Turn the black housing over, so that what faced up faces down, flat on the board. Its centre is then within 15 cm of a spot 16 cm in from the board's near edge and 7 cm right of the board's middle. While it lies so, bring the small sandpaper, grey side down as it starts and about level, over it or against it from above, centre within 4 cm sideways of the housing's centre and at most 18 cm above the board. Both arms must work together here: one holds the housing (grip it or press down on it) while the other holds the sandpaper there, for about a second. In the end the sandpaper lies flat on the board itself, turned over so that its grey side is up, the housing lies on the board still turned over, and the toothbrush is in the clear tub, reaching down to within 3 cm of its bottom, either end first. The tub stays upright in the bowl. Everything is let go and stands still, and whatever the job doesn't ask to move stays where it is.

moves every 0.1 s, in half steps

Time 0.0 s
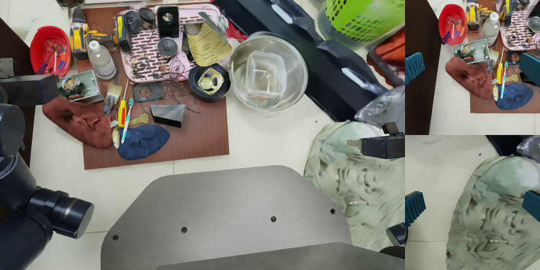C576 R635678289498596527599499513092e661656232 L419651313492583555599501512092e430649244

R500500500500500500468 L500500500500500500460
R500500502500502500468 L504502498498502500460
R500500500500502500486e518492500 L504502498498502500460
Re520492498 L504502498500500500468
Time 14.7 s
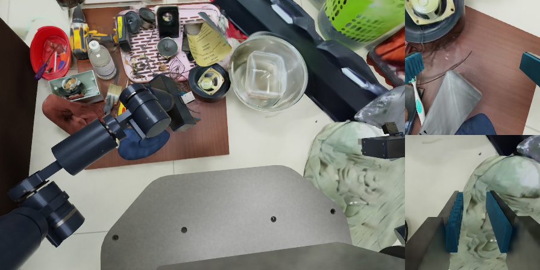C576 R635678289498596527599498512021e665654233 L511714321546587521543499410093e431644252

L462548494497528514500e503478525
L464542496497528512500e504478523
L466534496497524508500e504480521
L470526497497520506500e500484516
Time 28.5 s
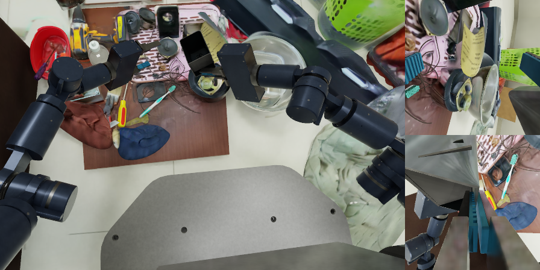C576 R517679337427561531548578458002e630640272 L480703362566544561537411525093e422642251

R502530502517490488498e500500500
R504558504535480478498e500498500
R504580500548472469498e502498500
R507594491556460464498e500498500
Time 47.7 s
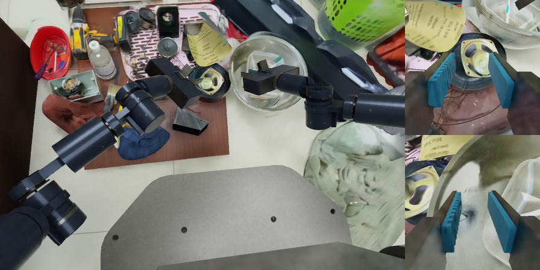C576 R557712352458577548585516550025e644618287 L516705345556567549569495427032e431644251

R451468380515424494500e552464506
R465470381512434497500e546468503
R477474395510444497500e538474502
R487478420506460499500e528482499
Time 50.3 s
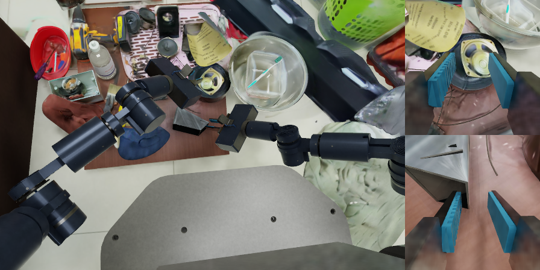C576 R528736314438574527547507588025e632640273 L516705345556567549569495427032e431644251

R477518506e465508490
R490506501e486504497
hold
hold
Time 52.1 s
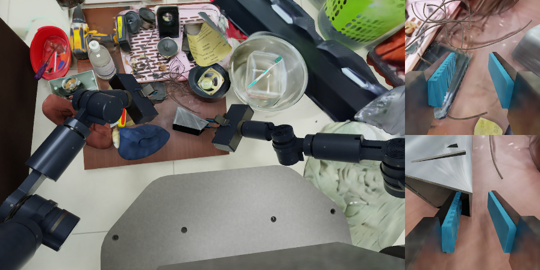C576 R526738314438574527546507588025e628640272 L483729334553577535555500416032e423651241

L440540455496512500500e484512476
L446534456498512498500e483512474
L452528457500512498500e484510476
L458522461502510496500e486510476
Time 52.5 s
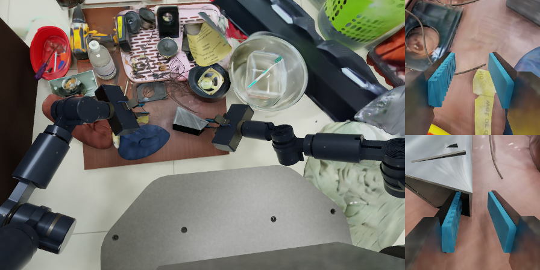C576 R526738314438574527546507588025e628640272 L471736324557577529546500411032e420653236

L463518466502510496500e488508481
L469512472502508496500e490504485
L476508477502506496500e491504487
L484506482502506496500e495502491
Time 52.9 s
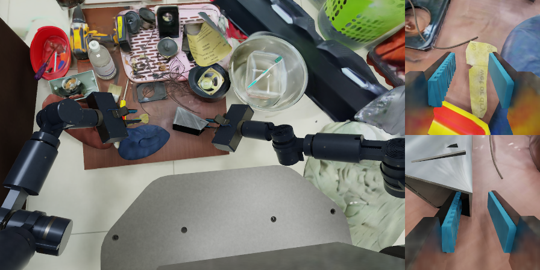C576 R526738314438574527546507588025e628640272 L465738319561575528540501409032e418654233

L491504491e498502496
Le500502498
hold
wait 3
R500500500500502500495 L502502498
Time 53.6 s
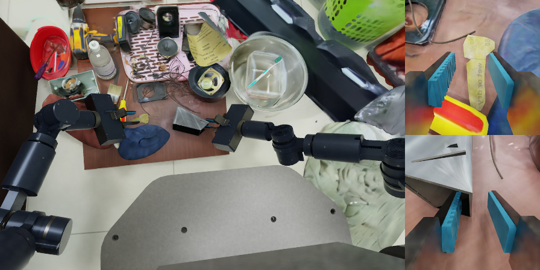C576 R526738314438574527547507588023e628641272 L464739318561574527540501408032e417654233

R500500500500502500495 L502504498
R500500500500500500489 L500504500
R500500500500500500489 L500506500
R500500500500500500493 L502506500
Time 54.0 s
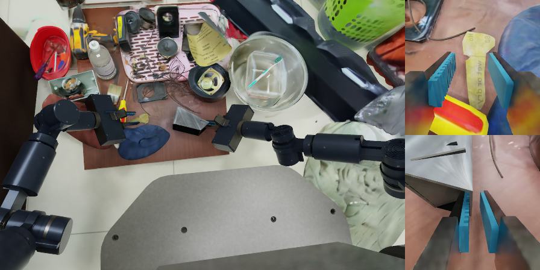C576 R526738314438574527547507588008e628641271 L464740318561574527540501408031e418654233

R500500498500500500494 L502504498
R498500498500500500495 L502504500
L502504500
L502504498
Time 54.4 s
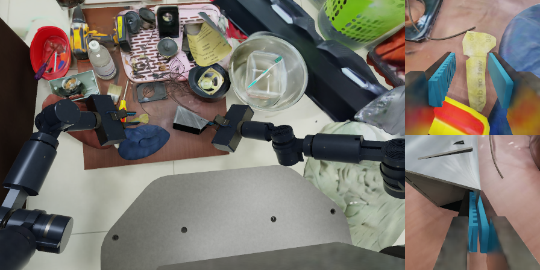C576 R526738314438574527547507588002e628641271 L464741318561574527540501408031e418654233

L500506498
R500500500500500500505 L500506498
L502504498
hold
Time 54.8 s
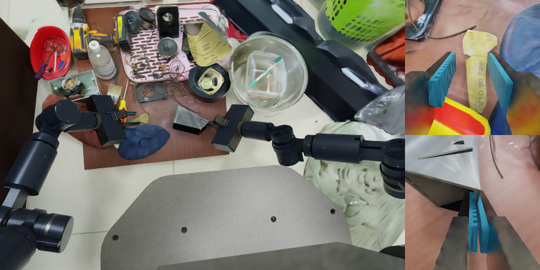C576 R526738314438574527547507588002e628641271 L464741318561574528540501408031e418654234

hold
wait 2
L500504500
L500504500
L500504500
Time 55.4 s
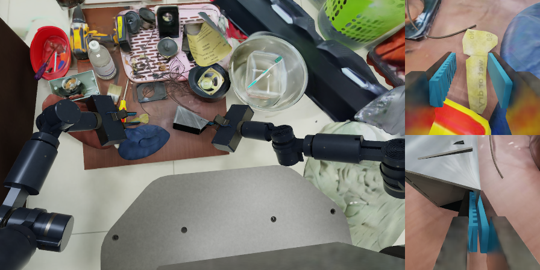C576 R526738314438574527547507588002e628641271 L464742318561574528540501408030e418653234

hold
hold
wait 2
L500502500
L500504500
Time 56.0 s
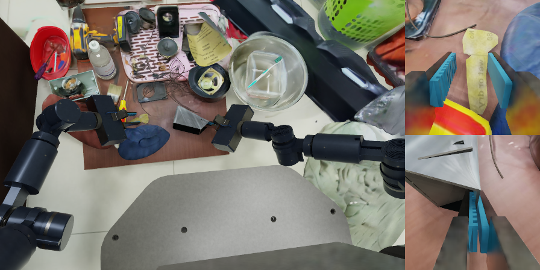C576 R526738314438574527547507588002e628641271 L464742318561574528540501408030e418653234

hold
hold
hold
hold
L500502498500500500470
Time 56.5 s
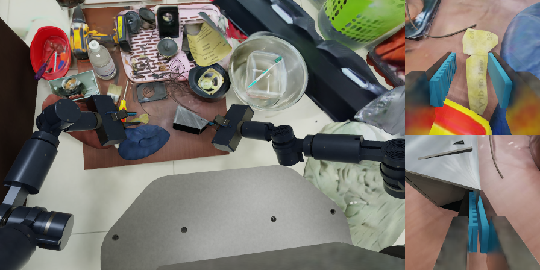C576 R526738314438574527547507588002e628641271 L464742318562574527540501408022e418653235

L500502498500500500470
L502502498500500500488
L500498500500500500488
L498500498500500502488
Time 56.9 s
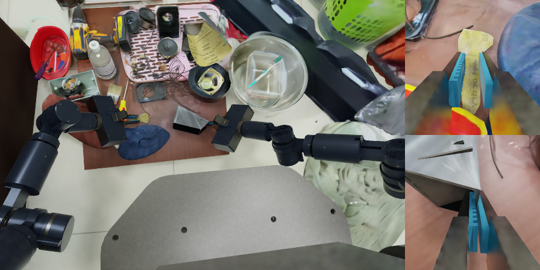C576 R526738314438574527547507588002e628641271 L464742317561574527540501408013e418654234

hold
Le501496508
Le501496510
Le503496508
L508498503
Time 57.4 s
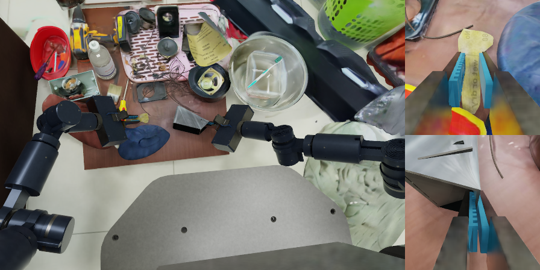C576 R526738314438574527547507588002e628641271 L465742317561574527540501408013e419654233

L515494506
L519490508
L523488509
L515492506
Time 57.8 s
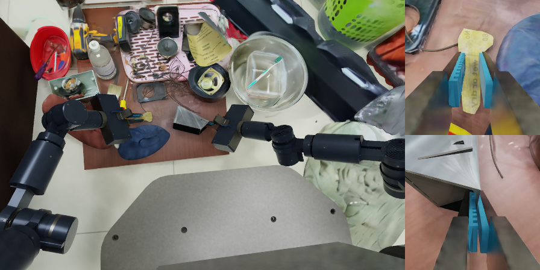C576 R526738314438574527547507588002e628641271 L468741318561575527540501408013e420654234

L512488503
L512478503
L512476503
L514476503
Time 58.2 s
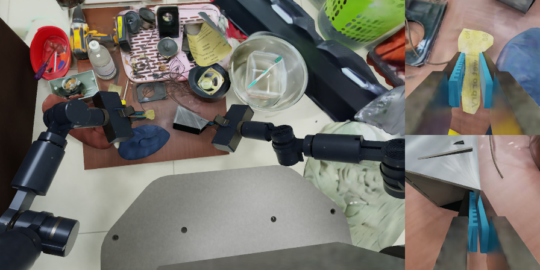C576 R526738314438574527547507588002e628641271 L471736319561575527540501408013e421655233

L514476503
L512480503
L510480503
L512476503
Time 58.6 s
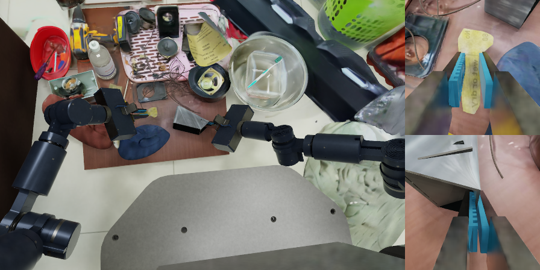C576 R526738314438574527547507588002e628641271 L473731320561575527540501408013e422655232

L512476503
L512476503
L512476503
L511476505
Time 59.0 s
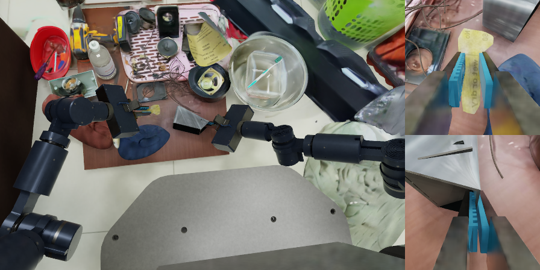C576 R526738314438574527547507588002e628641271 L476726321561575527540501408013e423656231

L511476505
L506484503
L508486503
L514480503
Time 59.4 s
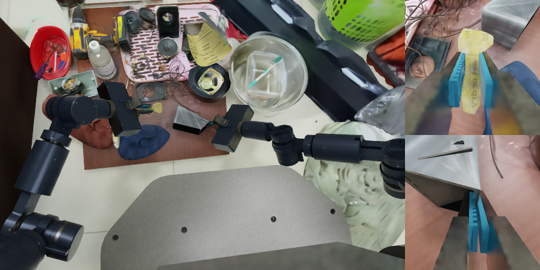C576 R526738314438574527547507588002e628641271 L478722321561575527540501408013e423656232

L515478506
L513478505
L513476505
L513478505
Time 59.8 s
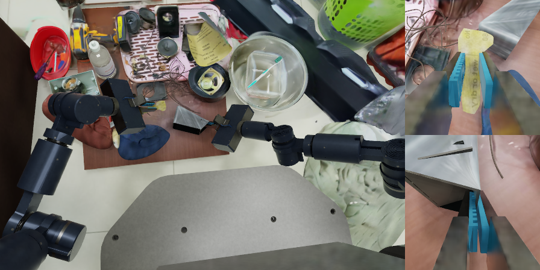C576 R526738314438574527547507588002e628641271 L481718322561575527540500408013e425656232

L508488503
L502496500
hold
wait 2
L514500500e500498504
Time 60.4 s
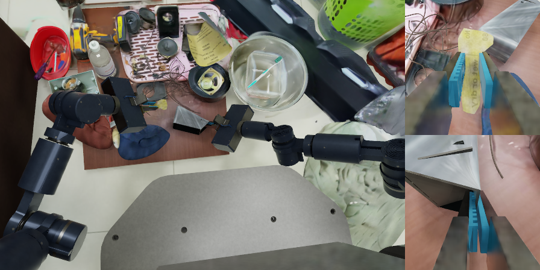C576 R526738314438574527547507588002e628641271 L483716322561575527540500408013e425655233

L551502497500504500490e503496510
L588502489500508500490e510494519
L611502478500510500490e512492521
L614504470502510500490e512492519
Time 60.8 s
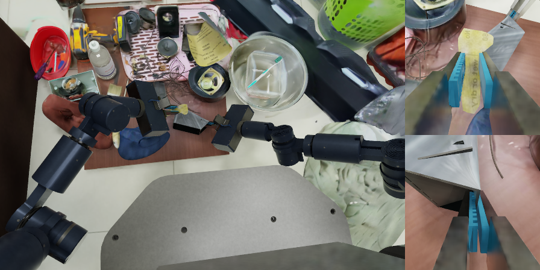C576 R526738314438574527547507588002e628641271 L503717318562575523535500406013e427654236

L594504468502508498490e512494515
L559502476500506498490e509496511
L521502490e503498506
hold
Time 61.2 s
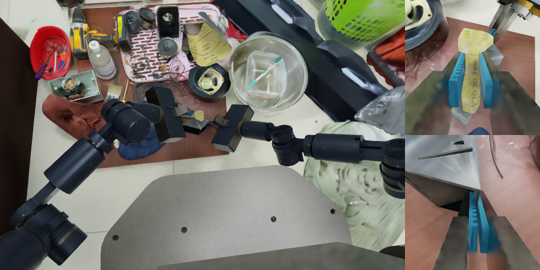C576 R526738314438574527547507588002e628641271 L513718315564574521531500405013e429654238

hold
hold
hold
hold
hold
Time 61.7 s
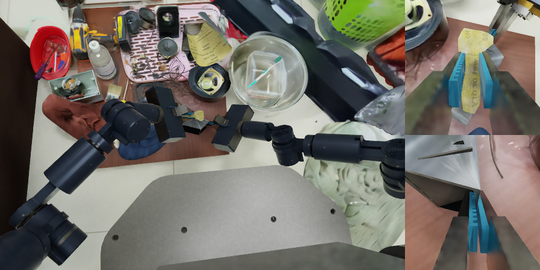C576 R526738314438574527547507588002e628641271 L513718315564574521531500405013e429654238

hold
hold
hold
hold
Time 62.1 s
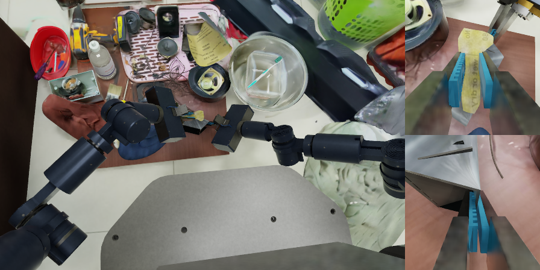C576 R526738314438574527547507588002e628641271 L513718315564574521531500405013e429654238

hold
hold
hold
hold
